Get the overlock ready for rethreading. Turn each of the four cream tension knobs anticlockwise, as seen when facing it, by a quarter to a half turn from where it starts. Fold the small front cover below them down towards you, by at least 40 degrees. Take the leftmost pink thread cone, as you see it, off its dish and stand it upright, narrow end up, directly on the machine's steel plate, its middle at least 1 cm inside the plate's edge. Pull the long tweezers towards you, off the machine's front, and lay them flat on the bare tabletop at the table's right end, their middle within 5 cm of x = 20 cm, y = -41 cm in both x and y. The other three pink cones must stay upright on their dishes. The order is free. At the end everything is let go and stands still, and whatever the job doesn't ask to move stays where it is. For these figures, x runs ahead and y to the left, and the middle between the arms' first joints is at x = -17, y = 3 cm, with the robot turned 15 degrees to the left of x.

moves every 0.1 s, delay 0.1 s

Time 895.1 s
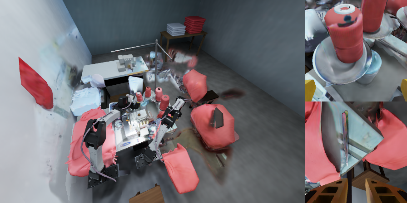C553 R556717355491596474587495452019 L455686391543550575588494454093

L496470518510494502500
L496479512507495502500
L496489506504497501500
L498495503
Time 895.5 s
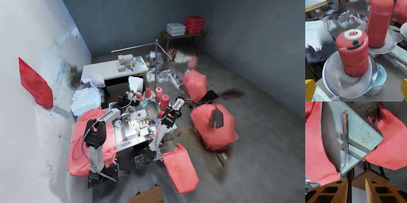C553 R556717355491596474587495452019 L455680395539544581590499457093

L499497501
L500497501
L501498500
L501498500
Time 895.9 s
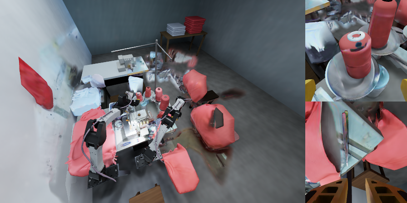C553 R556717355491596474587495452019 L455679395537544582591500458093

hold
L505506512
L510514524
L509517521
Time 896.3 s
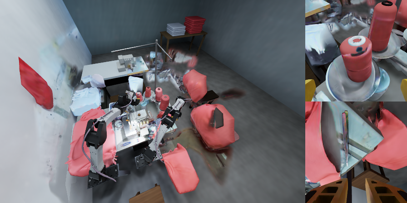C553 R556717355491596474587495452019 L455678398538542583591500458093

L510527520497500501500
L511524521497500501500
L509517519
L508517515
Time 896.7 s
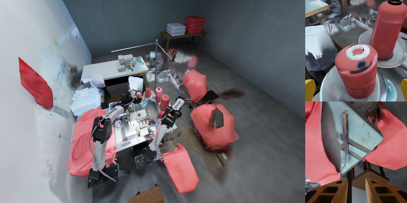C553 R556717355491596474587495452019 L459683406538542582591501458093

L507515514
L506514514
L504513508
L503513506
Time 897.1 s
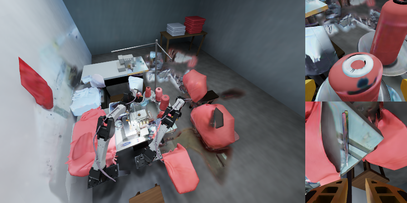C553 R556717355491596474587495452019 L461686412538542583591501458093

L504512505
L504512506
L504514506
L504515506
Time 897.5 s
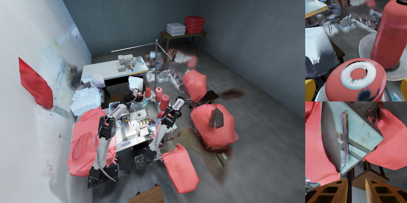C553 R556717355491596474587495452019 L462687414538541583591501458093

L504515506
L503513503
L502512501497500500495
L501510499497500500495
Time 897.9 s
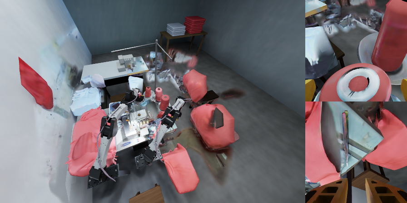C553 R556717355491596474587495452019 L463688416538542583591501458093

L500509499498499500494
L500510499497499500494
L500510498497499500494
L500509498498500500494
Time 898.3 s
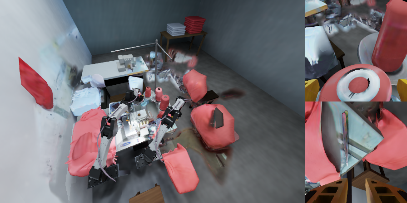C553 R556717355491596474587495452019 L463688416538542582591501458084

L500507499499500500494
L500506499499500500494
L500506499499500500494
L500505499499500501494
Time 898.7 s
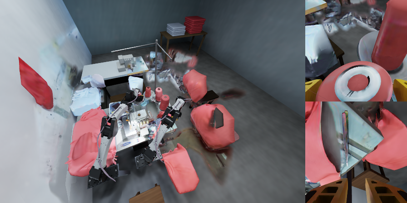C553 R556717355491596474587495452019 L463689416538543582591500458075

L500504499499500501494
L500503499499500501494
L500503499499500500494
L500502499500500500494
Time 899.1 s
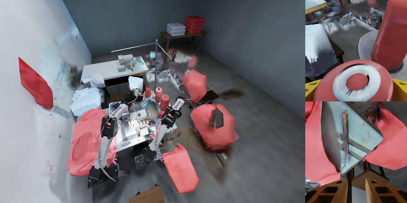C553 R556717355491596474587495452019 L463690416538543582591500458066

L500502499500500500494
L500502499499500500494
L499502499499500500494
L499502500500500500494
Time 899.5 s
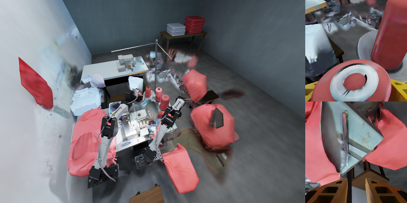C553 R556717355491596474587495452019 L464690416538543582591500458059

L499501500500500500495
L499502499499500500495
L499502499499500500507
hold
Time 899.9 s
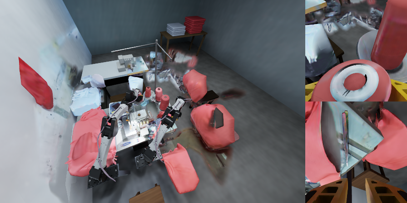C553 R556717355491596474587495452019 L464690416538543582591500458059

hold
L499502500
L499502500
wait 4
L499487500
L499472500
L492463494
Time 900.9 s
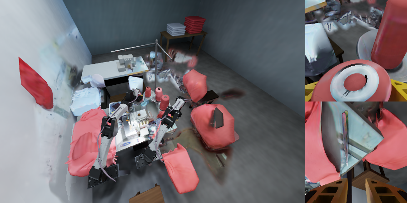C553 R556717355491596474587495452019 L464690416537545581591500458059

L485457489504500500500
L476458480505500499500
L469459477507501499500
L464459475508501499500
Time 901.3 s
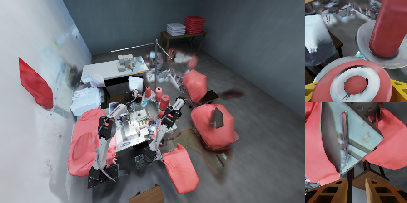C553 R556717355491596474587495452019 L460690410536550579591498459058

L473459484508501499500
L476458484509502499500
L477458480510503499500
L471459474509503499500
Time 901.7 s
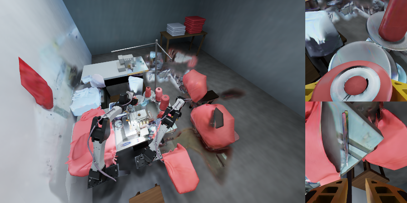C553 R556717355491596474587495452019 L451690402536551579592498460058

L475458484509502499500
L473458485510501500500
L469459482510501500500
L462461476510501501500
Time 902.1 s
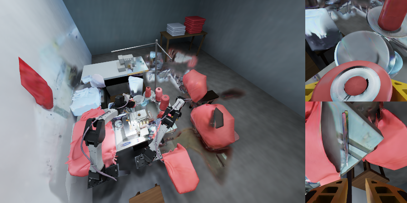C553 R556717355491596474587495452019 L445689394538550577591495458058

L467460486510500501500
L467462485510499502500
L468465481510500502500
L465466475510501502500
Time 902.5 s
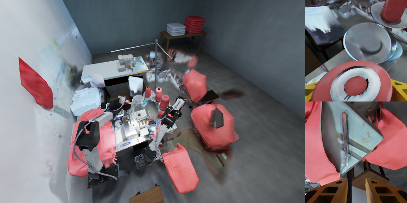C553 R556717355491596474587495452019 L436688386539550577591495458058

L467468471510501502500
L477467467511503501500
L489466467512505501500
L497467466512506500500
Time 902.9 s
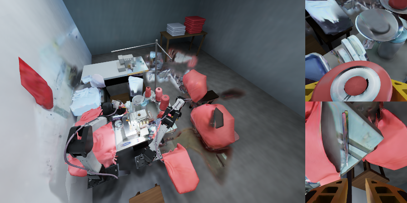C553 R556717355491596474587495452019 L425690374536551578592495461058

L500471465511506500500
L502475462510506500500
L502473477510506501500
L502473477510506501500
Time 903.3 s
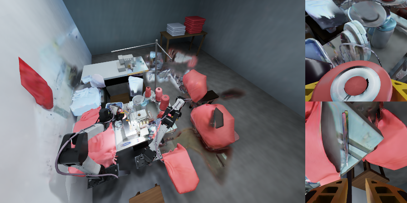C553 R556717355491596474587495452019 L424691361538550577591495458058

L502475473511505501500
L502478464510505500500
L502476477510505500500
L503478477510505500500
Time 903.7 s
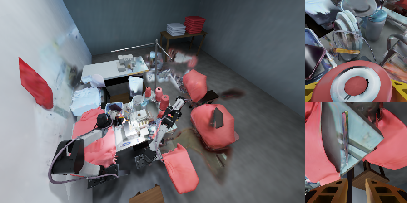C553 R556717355491596474587495452019 L425692350540550577590495456058

L504480473510505501500
L505483465510505501500
L511486468510505501500
L516490471510505500500
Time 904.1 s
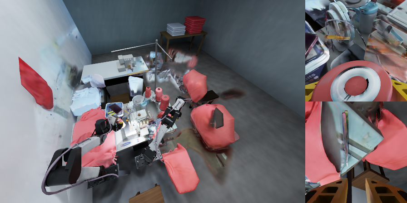C553 R556717355491596474587495452019 L426694338542550576589496454058

L515490480509504500500
L523494484508504500500
L526495489508502500500
L524496491507501500500
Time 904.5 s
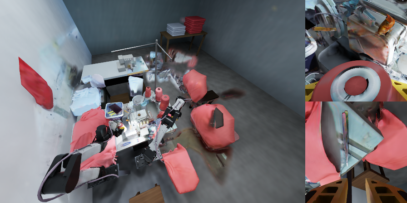C553 R556717355491596474587495452019 L431697330545547576587498450058

L519499494505499500500
L515500497505498500500
L513501497504498499500
L509500498503497499500
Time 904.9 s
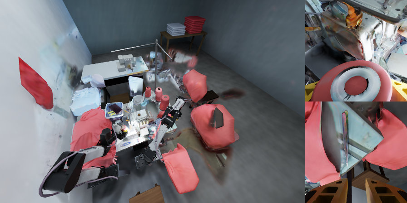C553 R556717355491596474587495452019 L438700325546546576586499449058

L505499502504498499500
L503497505505498499500
L501498505504499499500
L502499504504500499500
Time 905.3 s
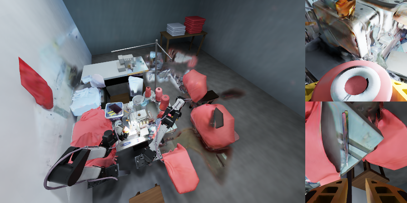C553 R556717355491596474587495452019 L439703325545545577587499450058

L502501502
L501504501
L501504499
L501503498
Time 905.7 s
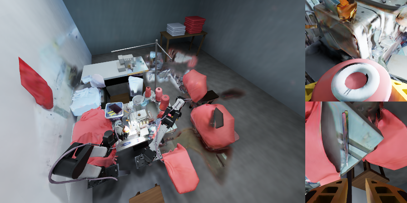C553 R556717355491596474587495452019 L440703326545542579587499451058

L500503497
L500503497
L500503497
L500503497
L500503497
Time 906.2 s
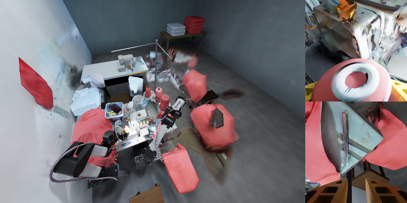C553 R556717355491596474587495452019 L440703326545542579587500450058

L500503497
L501503498
L501503498
L501503498
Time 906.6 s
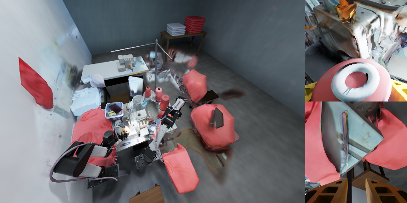C553 R556717355491596474587495452019 L440703326545541579587500450058

L501502498
L500503498
L500502499
L500502499
L500502499
hold
L501501499499500501529
L500501499499500501529
L501492505503500499515
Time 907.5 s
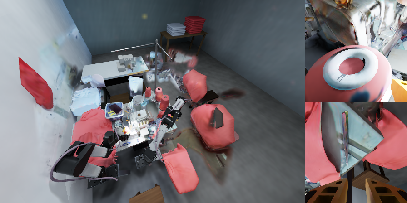C553 R556717355491596474587495452019 L440707323544547576587499450079

L501482512507499498500
L501484511506499498500
L501487510505499498500
L496483501504499498500
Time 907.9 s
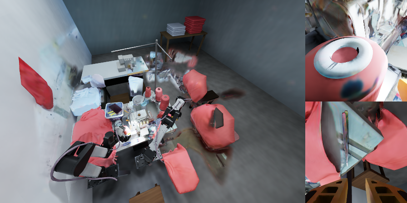C553 R556717355491596474587495452019 L440707323544546577587500450086

L491480490503499499500
L486474479
L483474470
L483466464
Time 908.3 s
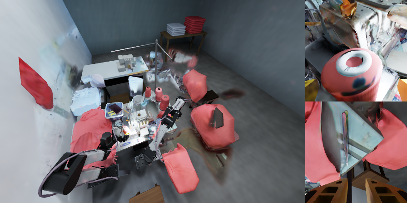C553 R556717355491596474587495452019 L437700320543545579588500452086

L483456463503503499500
L491465476505504498500
L500476492507505499500
L504491499502505499500
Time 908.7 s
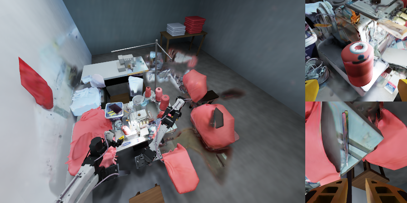C553 R556717355491596474587495452019 L431689310542543580588501453086

L503498499500503499500
L502496501
L501496501
L501496501
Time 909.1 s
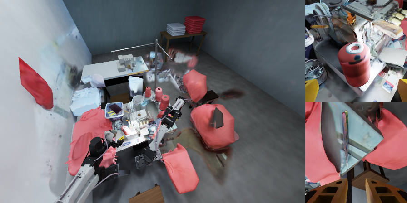C553 R556717355491596474587495452019 L431689309544544579587500451086

L501497501
hold
hold
hold
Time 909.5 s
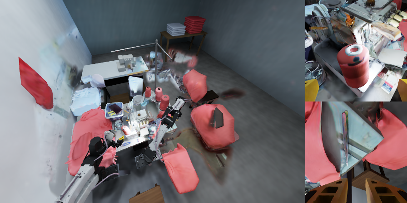C553 R556717355491596474587495452019 L432689310545543578587500450086

hold
L485495502500501502495
L471491504500503503495
L464487505501506504494
L480489502503509504494
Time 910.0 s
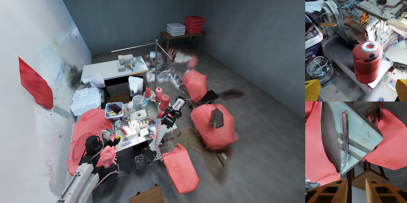C553 R556717355491596474587495452019 L423688311541546579589499454081

L483490503504512504494
L478492505503512505494
L469492509503511506494
L470494513504511507494
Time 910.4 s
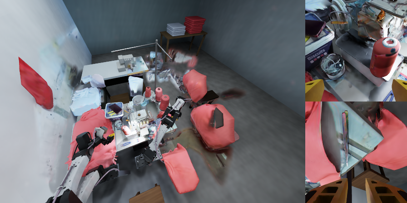C553 R556717355491596474587495452019 L412685313543549576587500450073

L471498518505511507494
L471503520504511507494
L483504512504509505494
L484505514504508505494
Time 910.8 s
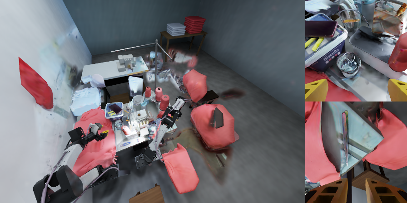C553 R556717355491596474587495452019 L401685320545551573583506444064

L481507517503507504494
L474511523501506504494
L482509515500505503494
L482509516501506503494
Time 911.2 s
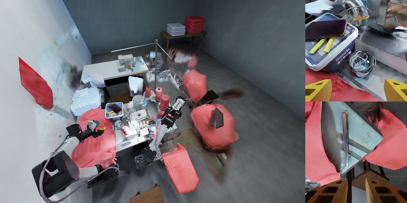C553 R556717355491596473587495452019 L392688327547552572579511440055

L478510518501506503494
L472513523501506504494
L482511515500505503494
L483510517501505503494
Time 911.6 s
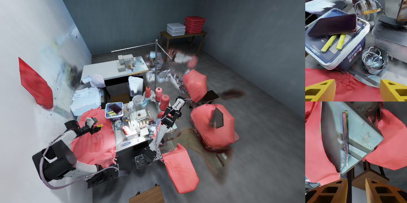C553 R556717355491596473587495452019 L383690334548554569576514437046

L480512519500505503494
L474516524500505504494
L482514515499504503494
L485517517499504503494
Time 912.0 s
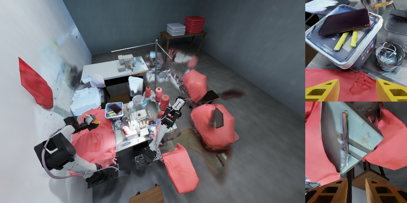C553 R556717355491596474587495452019 L376693342549555568573517434038

L485520521499504504494
L482526527498504504494
L488531527497504503494
L492533529498505504494
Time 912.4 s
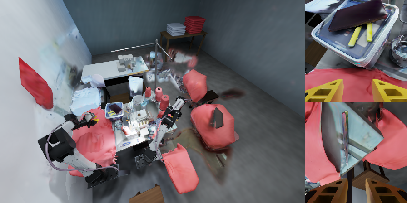C553 R556717355491596473587495452019 L368698350548556567570522432029

L496534530497505504494
L503526521497504503494
L505527521497504502494
L503529525498504503494
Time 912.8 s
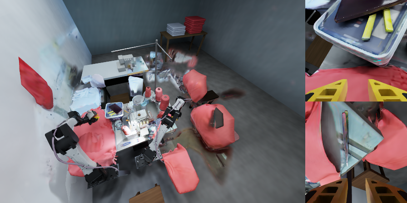C553 R556717355491596473587495452019 L364705359548559565566525429020

L502535531498505503494
L506532521497504502494
L509530516496503501495
L510527514497502501495
